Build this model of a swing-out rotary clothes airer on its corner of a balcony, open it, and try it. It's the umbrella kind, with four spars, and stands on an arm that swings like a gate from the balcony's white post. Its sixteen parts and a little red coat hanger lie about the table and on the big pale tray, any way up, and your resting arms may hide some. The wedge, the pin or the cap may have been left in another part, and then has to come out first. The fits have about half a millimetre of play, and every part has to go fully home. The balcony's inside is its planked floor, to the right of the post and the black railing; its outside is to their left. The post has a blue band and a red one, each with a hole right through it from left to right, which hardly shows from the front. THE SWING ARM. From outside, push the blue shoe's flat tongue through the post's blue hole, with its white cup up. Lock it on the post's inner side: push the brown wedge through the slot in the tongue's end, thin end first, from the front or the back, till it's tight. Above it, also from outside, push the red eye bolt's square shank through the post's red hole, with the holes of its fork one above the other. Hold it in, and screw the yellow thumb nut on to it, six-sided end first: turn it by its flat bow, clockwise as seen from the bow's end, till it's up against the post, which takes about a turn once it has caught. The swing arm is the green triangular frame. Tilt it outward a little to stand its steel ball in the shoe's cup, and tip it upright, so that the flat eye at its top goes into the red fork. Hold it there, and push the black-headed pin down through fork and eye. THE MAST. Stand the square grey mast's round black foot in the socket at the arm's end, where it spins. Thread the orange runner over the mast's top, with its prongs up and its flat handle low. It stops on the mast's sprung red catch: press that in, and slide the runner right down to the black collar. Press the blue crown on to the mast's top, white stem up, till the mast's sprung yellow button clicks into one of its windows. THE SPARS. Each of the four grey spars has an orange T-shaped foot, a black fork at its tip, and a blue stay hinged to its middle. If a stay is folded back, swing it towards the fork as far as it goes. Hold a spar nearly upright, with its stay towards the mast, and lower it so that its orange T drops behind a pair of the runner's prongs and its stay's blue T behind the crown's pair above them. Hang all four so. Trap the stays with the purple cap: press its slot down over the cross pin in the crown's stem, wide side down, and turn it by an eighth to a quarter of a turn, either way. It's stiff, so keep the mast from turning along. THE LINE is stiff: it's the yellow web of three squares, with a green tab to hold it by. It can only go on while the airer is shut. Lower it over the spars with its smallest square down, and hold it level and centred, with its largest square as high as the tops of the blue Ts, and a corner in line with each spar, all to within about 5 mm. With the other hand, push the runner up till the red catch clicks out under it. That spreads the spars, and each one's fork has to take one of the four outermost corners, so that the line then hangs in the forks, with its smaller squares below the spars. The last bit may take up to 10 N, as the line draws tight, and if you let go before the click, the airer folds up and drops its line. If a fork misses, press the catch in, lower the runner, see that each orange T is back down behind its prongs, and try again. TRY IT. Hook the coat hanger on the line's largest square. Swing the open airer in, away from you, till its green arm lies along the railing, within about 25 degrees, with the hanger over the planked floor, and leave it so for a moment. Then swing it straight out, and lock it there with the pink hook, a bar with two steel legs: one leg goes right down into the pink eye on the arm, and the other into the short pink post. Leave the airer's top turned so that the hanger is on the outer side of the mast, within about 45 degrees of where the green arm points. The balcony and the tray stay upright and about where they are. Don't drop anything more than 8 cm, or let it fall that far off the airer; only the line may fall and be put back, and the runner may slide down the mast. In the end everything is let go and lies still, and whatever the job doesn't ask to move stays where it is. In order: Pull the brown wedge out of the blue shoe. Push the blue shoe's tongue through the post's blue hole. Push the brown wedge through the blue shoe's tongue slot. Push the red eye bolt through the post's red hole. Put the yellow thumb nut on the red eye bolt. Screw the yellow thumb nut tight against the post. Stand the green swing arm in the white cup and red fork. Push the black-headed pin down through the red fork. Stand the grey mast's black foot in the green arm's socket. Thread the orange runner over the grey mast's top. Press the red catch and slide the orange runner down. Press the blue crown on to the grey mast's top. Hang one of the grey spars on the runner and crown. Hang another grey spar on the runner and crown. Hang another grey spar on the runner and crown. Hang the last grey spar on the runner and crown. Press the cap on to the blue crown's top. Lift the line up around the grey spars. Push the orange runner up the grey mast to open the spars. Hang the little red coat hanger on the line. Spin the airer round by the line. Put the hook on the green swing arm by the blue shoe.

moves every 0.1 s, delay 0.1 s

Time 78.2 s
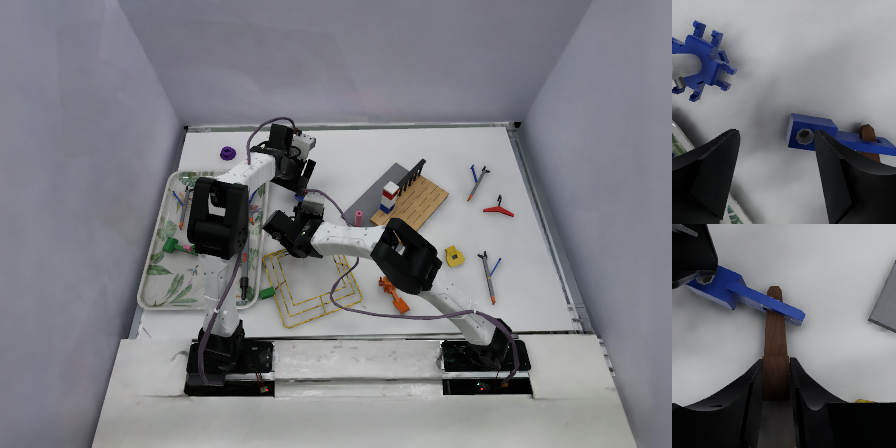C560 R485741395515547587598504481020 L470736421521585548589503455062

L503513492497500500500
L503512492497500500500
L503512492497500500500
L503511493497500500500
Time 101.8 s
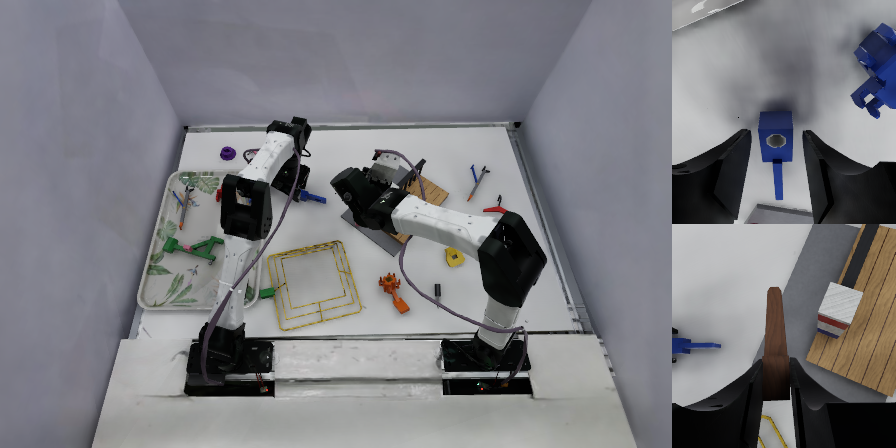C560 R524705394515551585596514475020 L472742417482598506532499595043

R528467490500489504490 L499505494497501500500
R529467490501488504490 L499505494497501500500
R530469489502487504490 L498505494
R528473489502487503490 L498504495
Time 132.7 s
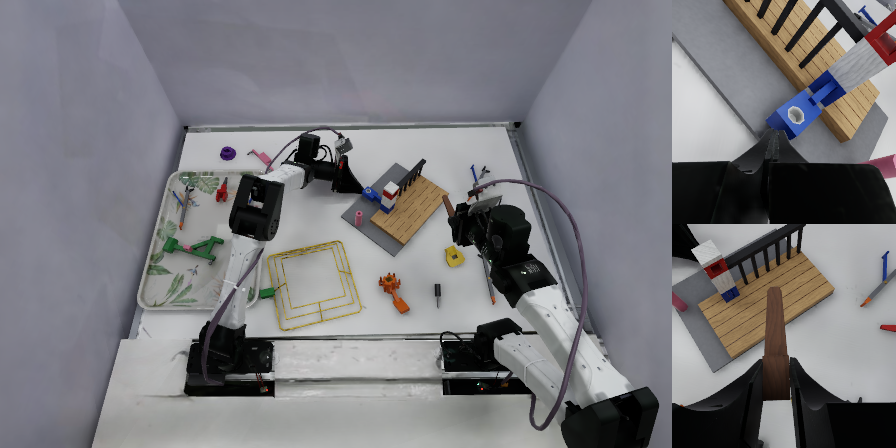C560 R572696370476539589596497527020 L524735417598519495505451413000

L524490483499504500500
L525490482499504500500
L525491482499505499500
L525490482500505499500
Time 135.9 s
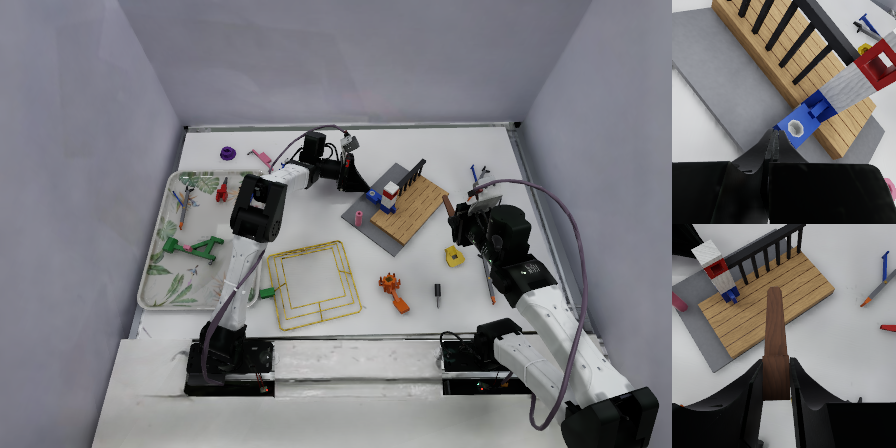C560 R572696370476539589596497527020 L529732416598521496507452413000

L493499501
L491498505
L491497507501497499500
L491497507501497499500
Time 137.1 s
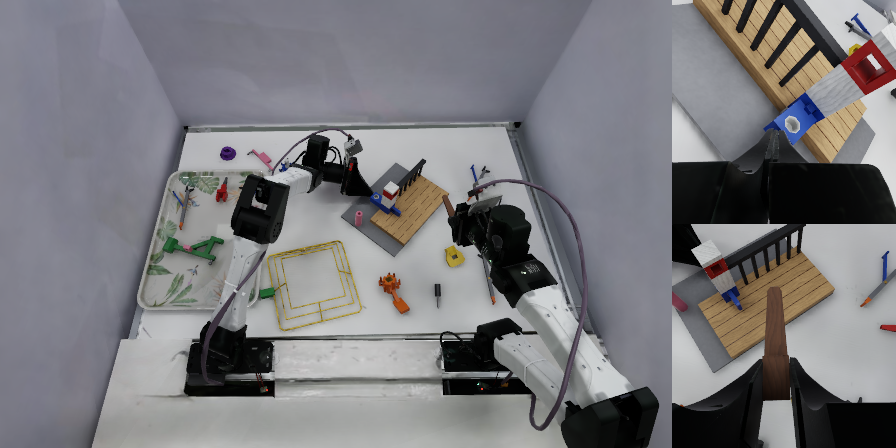C560 R572696370476539589596497527020 L530732413598520495506450414000

L493499506
L495500505
L496501504
L497501503
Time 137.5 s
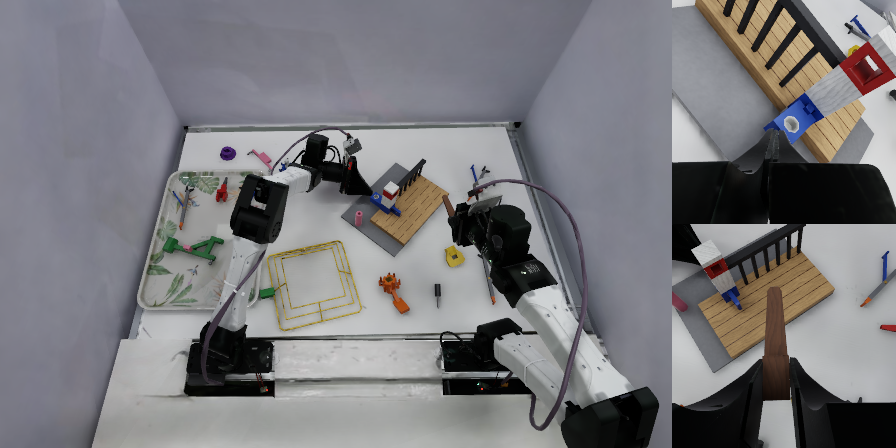C560 R572696370476539589596497527020 L529732413598520495506450414000

hold
hold
hold
R502492489500501502490 L491493501
R503484478499502503490 L481486502
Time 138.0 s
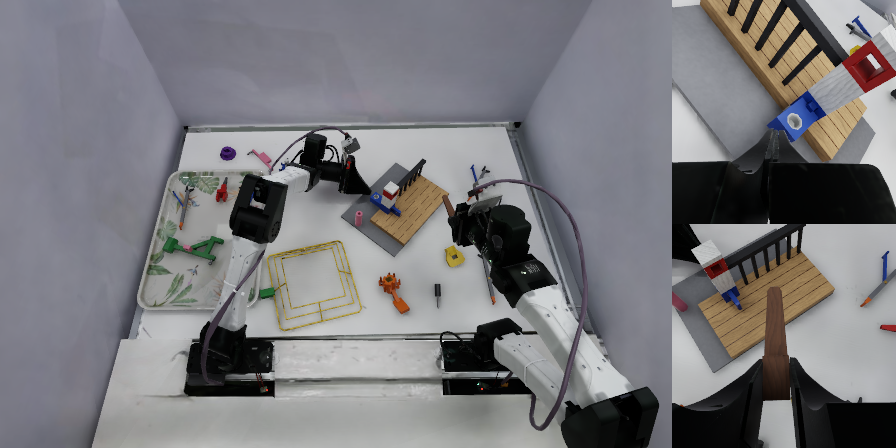C560 R572696370476539589596497527020 L529732414598520496507450414000

R500491482492506506490 L468481504501501500500
R496497491487509508490 L458480506
R494503500486509507490 L465487503
R494517504481512506490 L479493497506505502514
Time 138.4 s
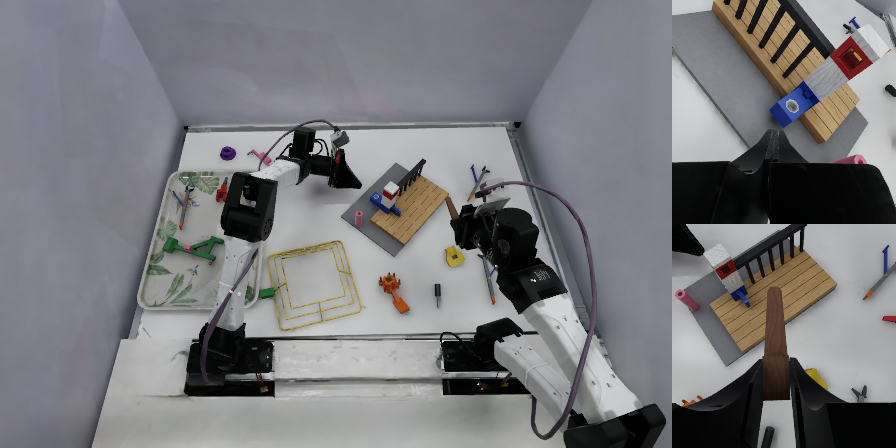C560 R571692366477541588597503524020 L520726417598520498507452413000

R494517503481514506490 L493496489512510504509
R490511506482517506490 L501494482517514505515
R489510507482520506490 L502492478520515505506
R489513507482522505490 L502496471518517505514
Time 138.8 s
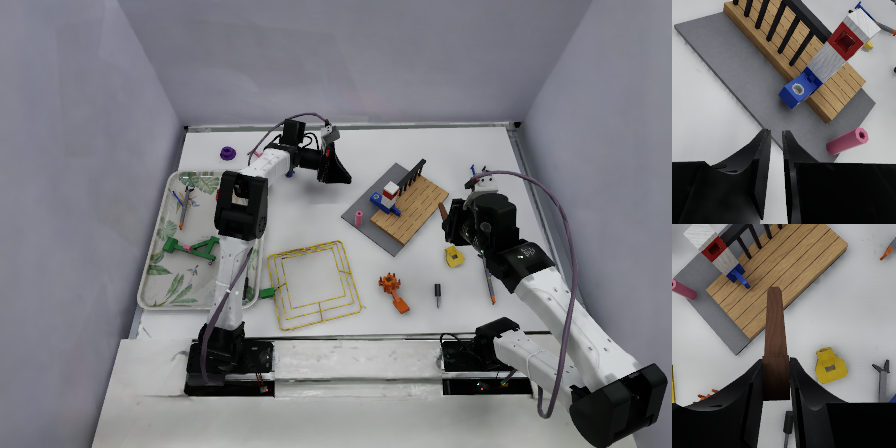C560 R568699368483557580599511513020 L514722418597523496504465407013

R490514506483524503490 L501498466517517505509
R490516506485526501490 L500493468516517504514
R489514507487528499490 L499495468514515504509
R488516508489529496490 L498495469511514503514
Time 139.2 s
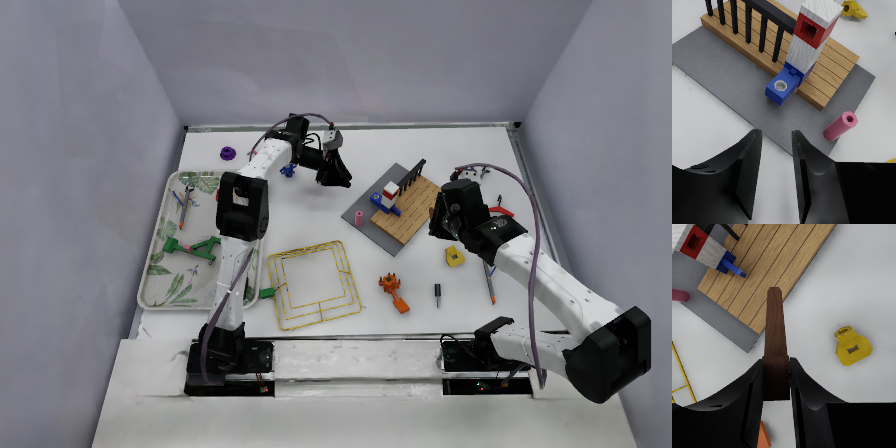C560 R562705370496572570599514492020 L514718413595527487491484402028

R488518508491530493490 L498496470509513503509
R487520507495530490490 L499494472508512503506
R487521507498530487490 L499494474507511503500
R485521507503529484490 L500499475504510503500
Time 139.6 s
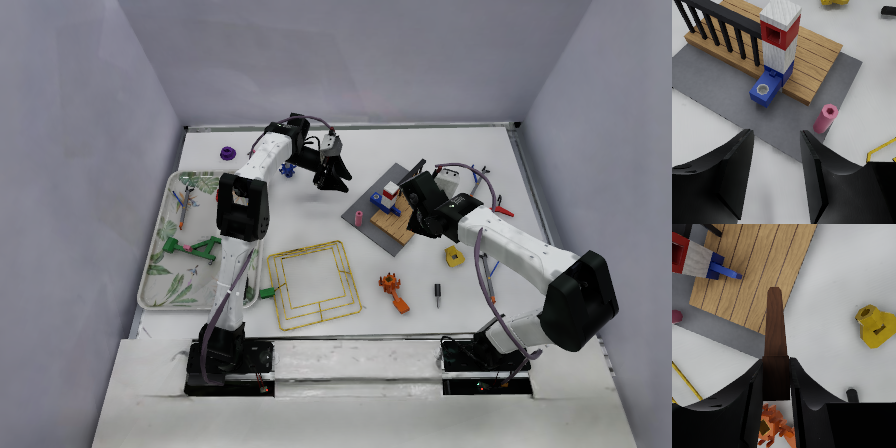C560 R553713374514579560595507469020 L513715408594529481481497402039

R484521508508528482490 L500499478503509503500
R483520507513524481490 L500501482501506503500
R484518506517521480490 L501505485498504504500
R494508504515515484490 L501508487496503504500
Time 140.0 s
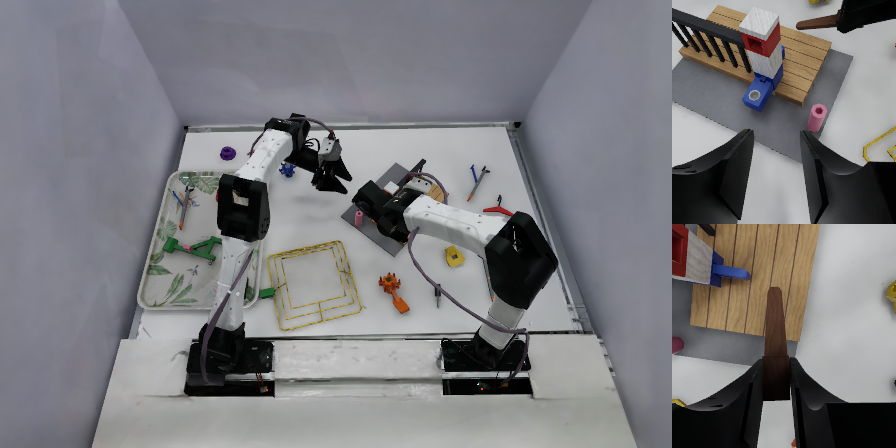C560 R543723376537574556586496449020 L512713405593530478475505403039

R493506504518512484490 L502507488496503504500
R491504504520509484490 L502506488496502504500
R490502505518506485490 L502506490496502504500
R489505502517503485490 L502505491496502503500
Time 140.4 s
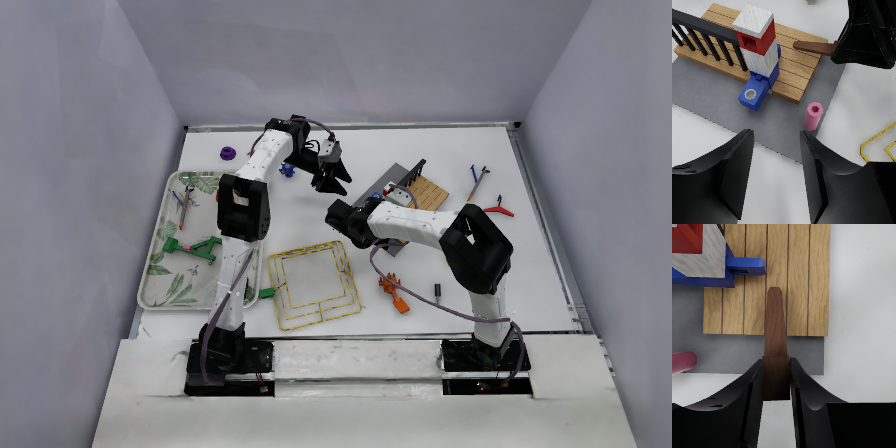C560 R535730378549562561579496439020 L512713404592532476474504404039

R494502500516501486490 L501504494496501502500
R493497503516500487490 L500503498
R493497502515498487490 L499504501
R497495501512498488490 L499505502
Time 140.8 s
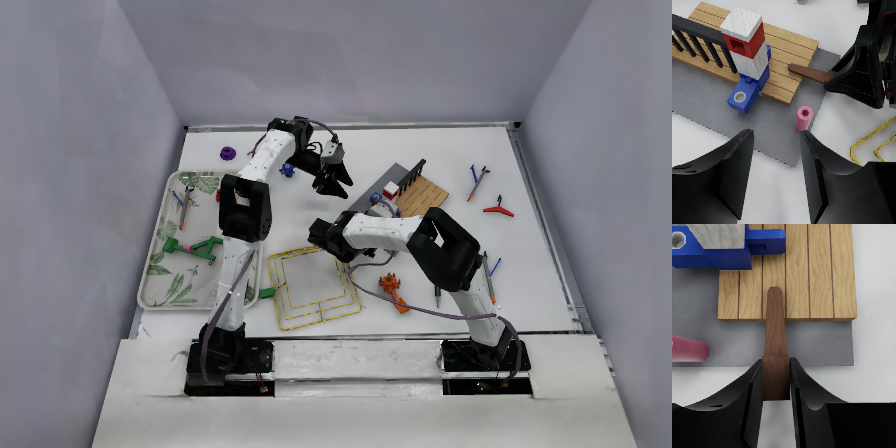C560 R530736378554551566578499437020 L513713401591533474472501404039

R505492504509498489490 L500505502
R509490507507498490490 L500505502
R511489509506498490490 L500506502
R512492510505498490490 L500506502
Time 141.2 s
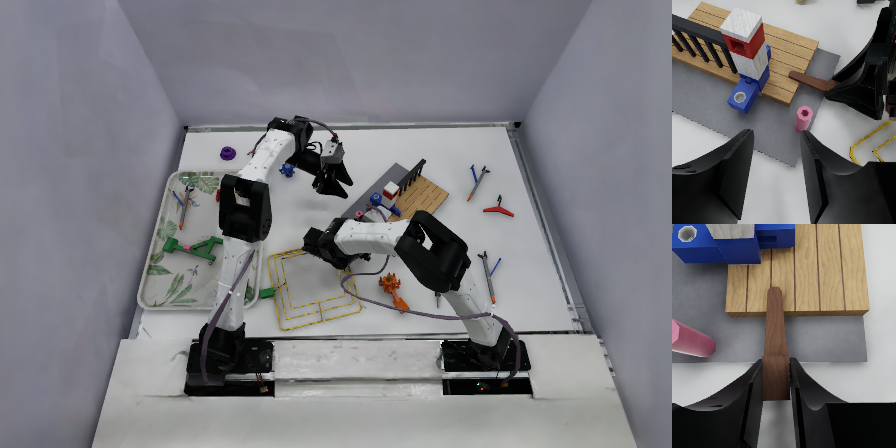C560 R528737378555546570578501437020 L513713401591533474472501404039

R513494511505498490490 L500505501
R514496511504497489490 L500503501
R515497508503497489490
R515497504502497488490
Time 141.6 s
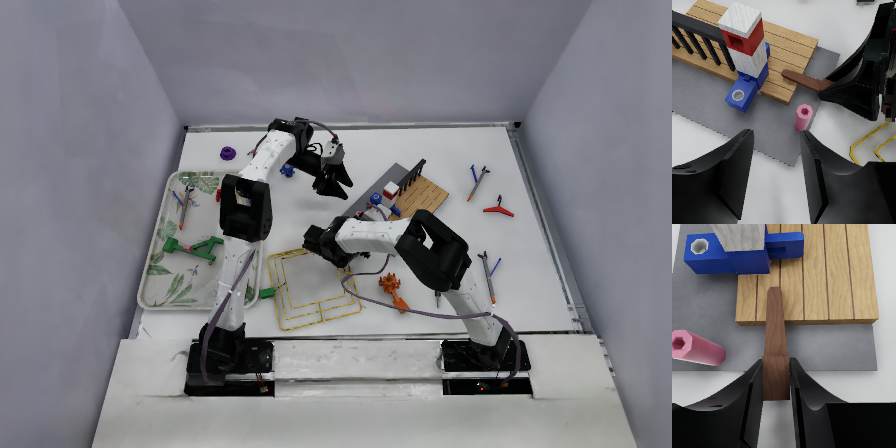C560 R528737381555543571578504438020 L513714401591533474472500404039

R513495502502498489490
R511493502502498490490
R512494501501498490490
R512494501501498490490
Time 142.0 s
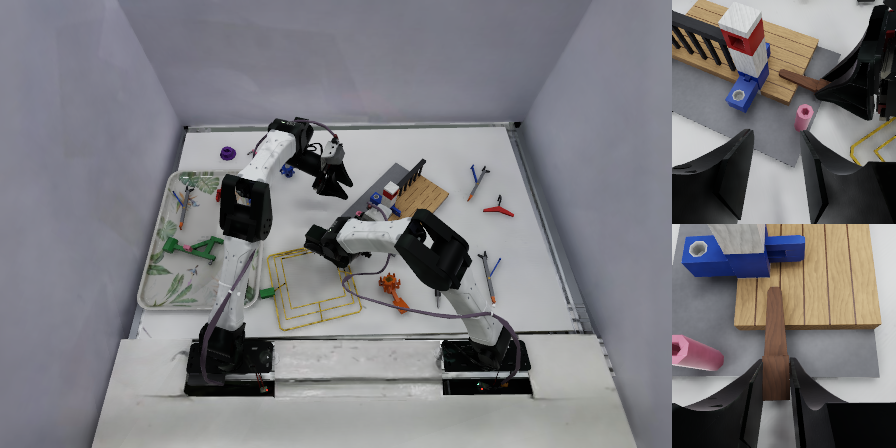C560 R529737382555542572579503438020 L513714401591533474472500404039

R511495500501499490490
R509496500500499492490
R507497499500500494490
R504499499
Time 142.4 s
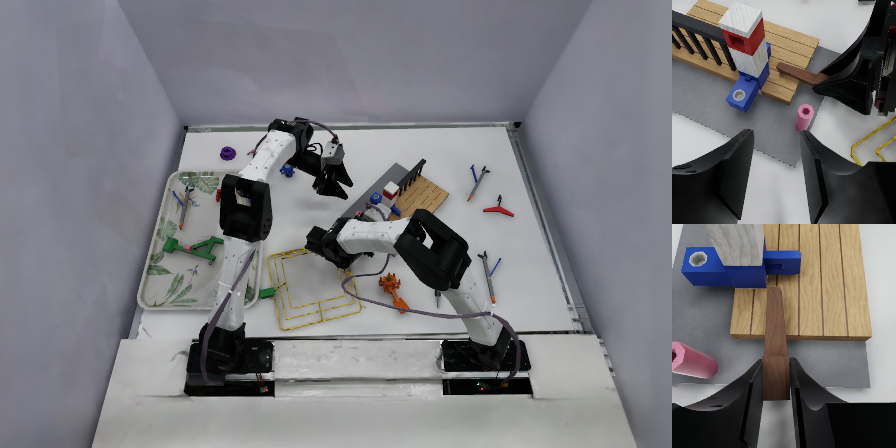C560 R531736382557537573580499439020 L513715401591533474472500404039

R502499499
hold
hold
R497500501
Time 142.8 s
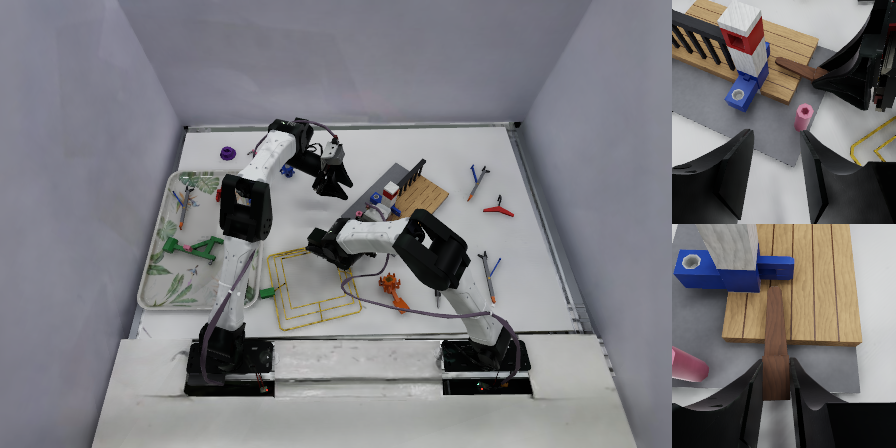C560 R532736382558536573580495440020 L513715401591533474472500404039

R497500501
R497500501
R497500501
R497500501
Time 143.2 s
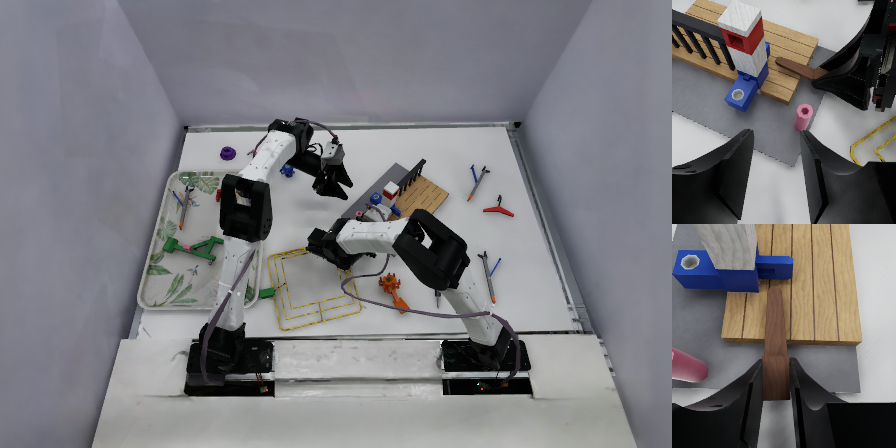C560 R532736382558536573579496439020 L513715401591533474472500404039

R497500501
hold
hold
hold
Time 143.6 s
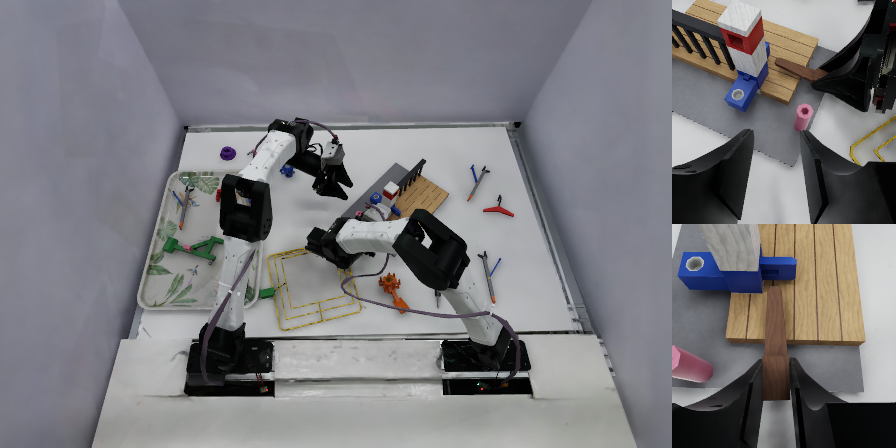C560 R532735382558536573579497439020 L513715401591533474472500404039

hold
R501501502
R502500505499499500490
R502500505
R503500507
R504499506
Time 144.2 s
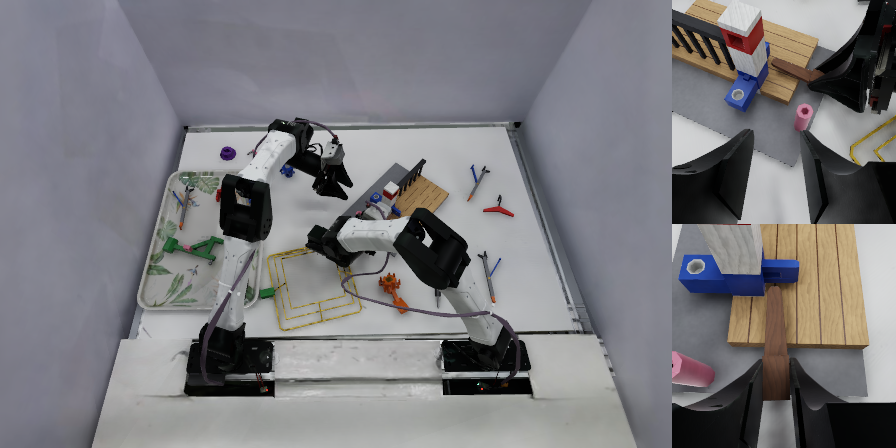C560 R532736383558536573579497439020 L513715401591533474472500404039

R504499504
R504498502
R504497500
R503497498
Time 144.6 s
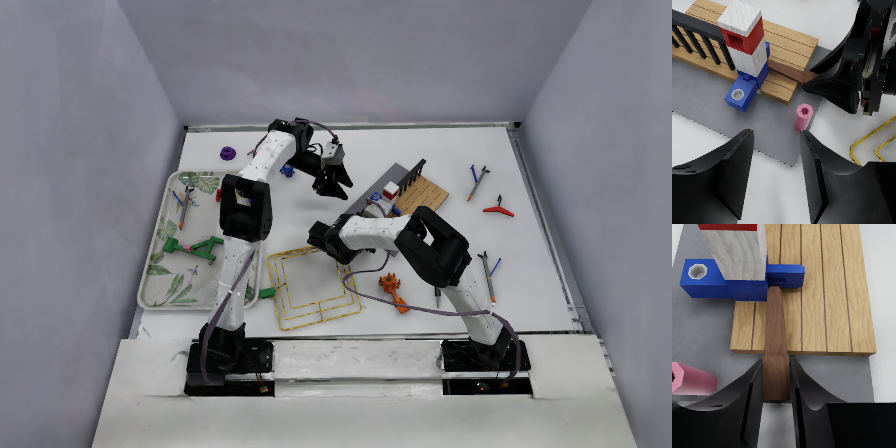C560 R532736385558536573579496439020 L513715401591533474472500404039

R503496498
R503496498
R502495499
R500493500
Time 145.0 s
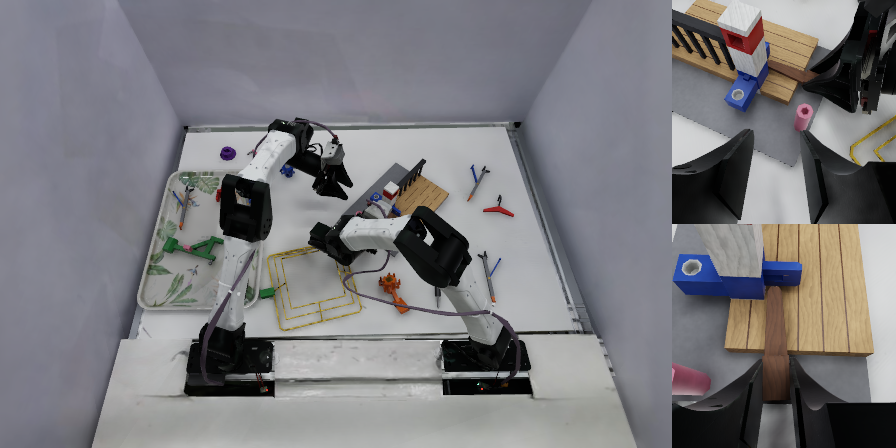C560 R533737385558536573580494440020 L513715401591533474472500404039

R499492501
R499494501
hold
R501502500
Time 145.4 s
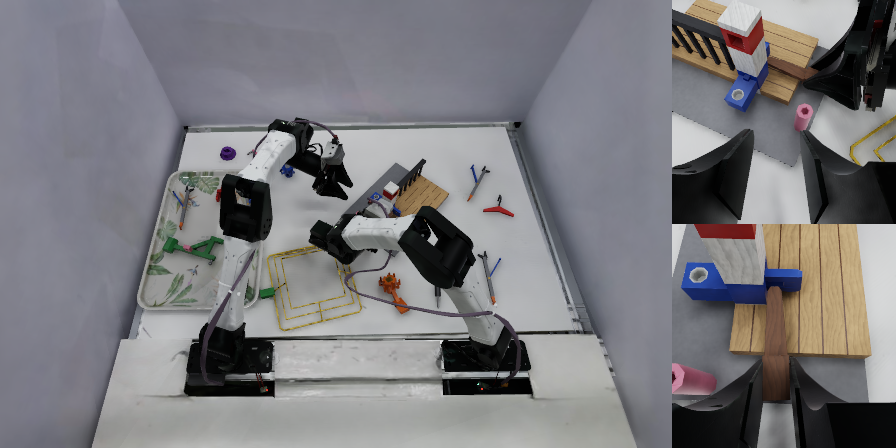C560 R533735385557536574580497440020 L513715401591533474472500404039

R501503499
R501503499
R501503500
R501503500
R501502500
R501502500
R501502500
R501502500
R501502500
R502502501
R502502502
R503501503
R501502503
R500503503
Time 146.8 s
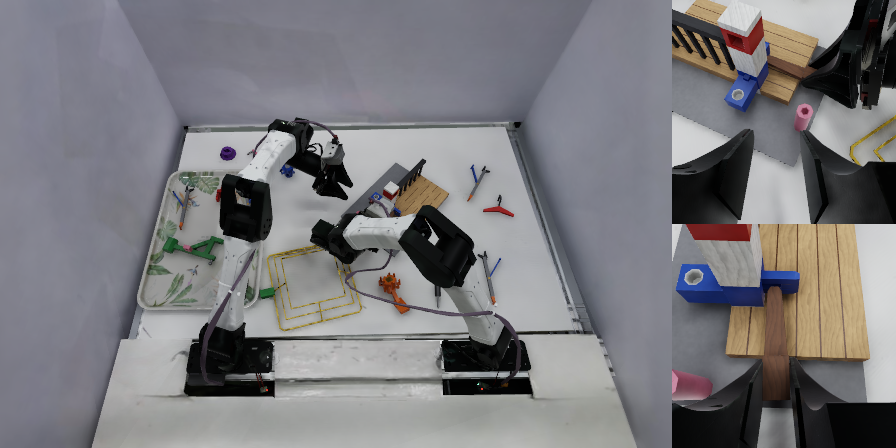C560 R534736385557536573580496440020 L513715401591533474472500404039

R499503503
R499504503
R499503503499499501490
R500502503498500502490
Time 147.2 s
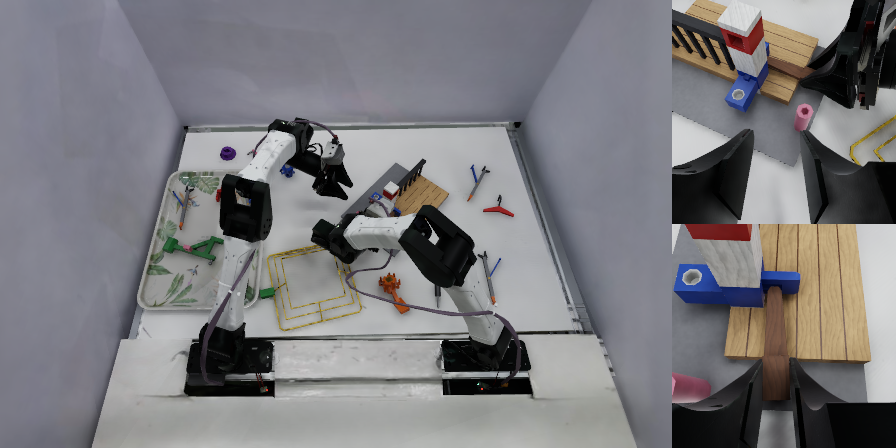C560 R534736386557536573580495440020 L513715401591533474472500404039

R500501503497500503490
R500499504497501505490
R500499504497501506490
R500498504496502507490
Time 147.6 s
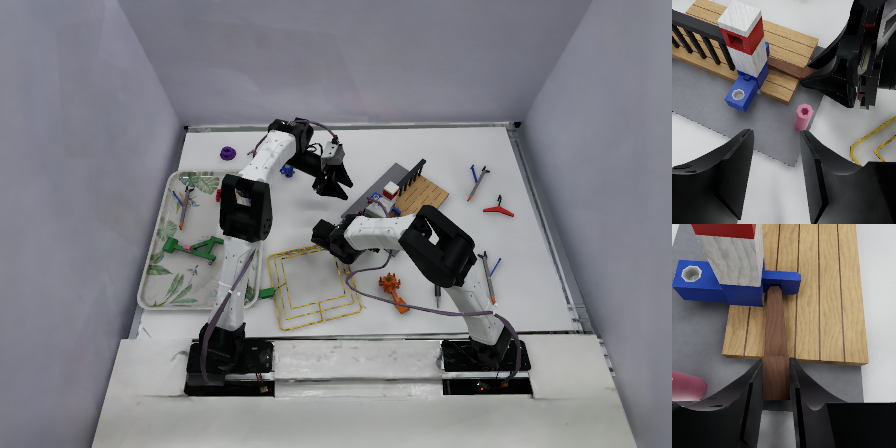C560 R534736385557536574581492442020 L513715401591533474472500404039

R500497505496502507490
R501497505496502507490
R501496506496502508490
R501496506496502508490
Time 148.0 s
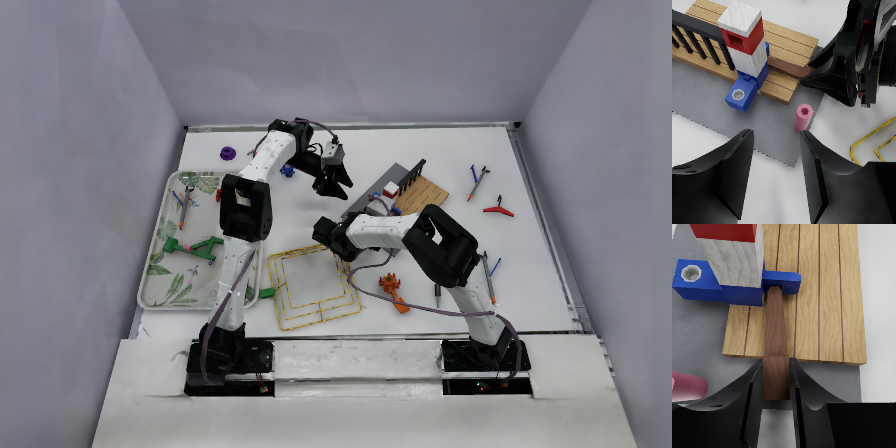C560 R534736385556540573581491442020 L513715401591533474472500404039

R501496506496502508490
R502496507496502507490
R502497506498502506490
R501497506499502506490
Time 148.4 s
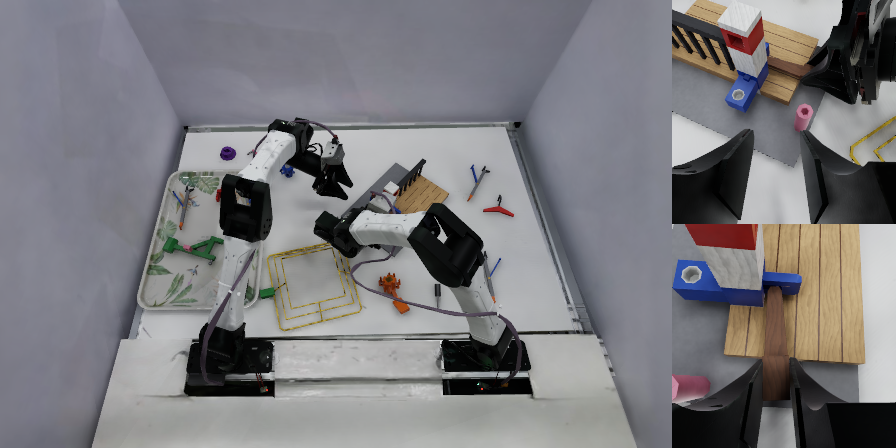C560 R534735385555544571581492442020 L513715401591533474472500404039

R501498506500502505490
R501498506500502505490
R501498506500502505490
R502498506500502505490
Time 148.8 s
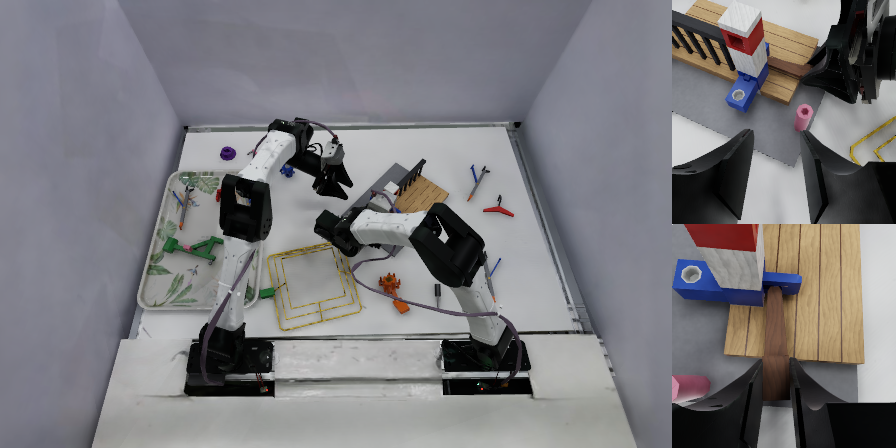C560 R534735385555545570581491442020 L513715401591533474472500404039

R501499506501502505490
R501499506501502503490
R501500503
R496500497
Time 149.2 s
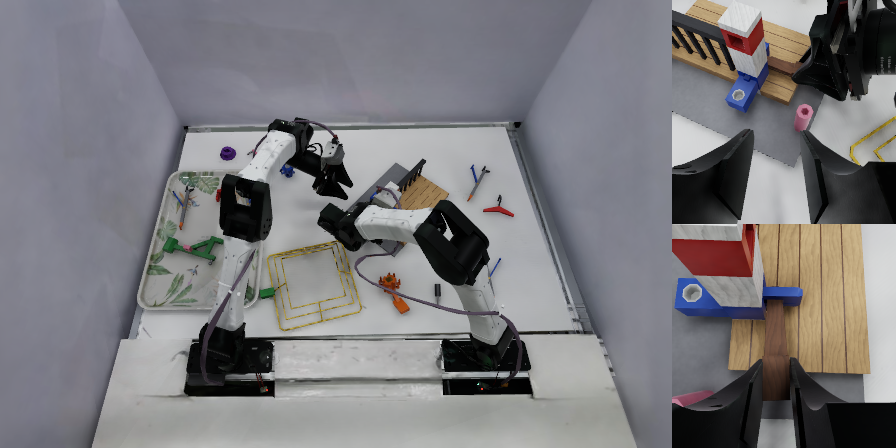C560 R536734389555547569579497439020 L513715401591533474472500404039

R495500494
R496500495
R496500495
R496500495
R497500496
